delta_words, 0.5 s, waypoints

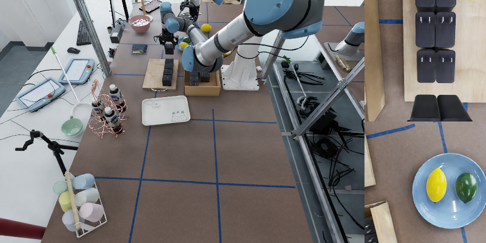R 82 806 1434, -1 100 -1, 29 1 96, 87. L -98 867 1279, 1 99 12, -100 0 6, 65. Camera 1008, 0 82 57, 100 0 0

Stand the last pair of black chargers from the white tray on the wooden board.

R away 1 ccw 1 open 1 L right 1 down 49 away 2 tipaway 0 close 40
